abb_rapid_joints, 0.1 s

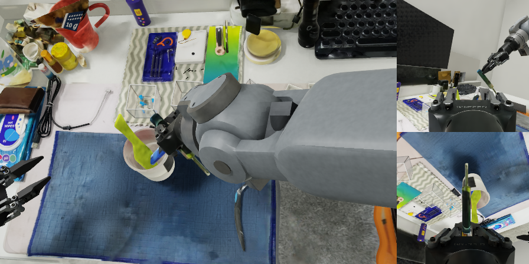R joints -133 -48 77 124 -71 16 -18, 424 -13 218, 35 53 -77, -79 61 6, 17. L joints 105 -37 -31 -97 -60 -26 53, 354 207 188, 56 -82 8, -82 -54 18, 47. Camera 148 -198 855, 38 18 -91, 7 -98 -17
T_ROB_R: MoveAbsJ [-133.4,-48.3,77.3,124.0,-70.8,16.0,-17.6], vmax, fine, tool0;
T_ROB_R: g_MoveTo 17.0;
T_ROB_L: MoveAbsJ [104.7,-37.2,-30.8,-97.0,-59.9,-26.1,52.8], vmax, fine, tool0;
T_ROB_L: g_MoveTo 47.2;

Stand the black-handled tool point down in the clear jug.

T_ROB_R: MoveAbsJ [-139.5,-51.0,78.4,124.2,-83.4,4.1,-16.2], vmax, fine, tool0;
T_ROB_R: g_MoveTo 0.0;
T_ROB_L: g_MoveTo 47.4;
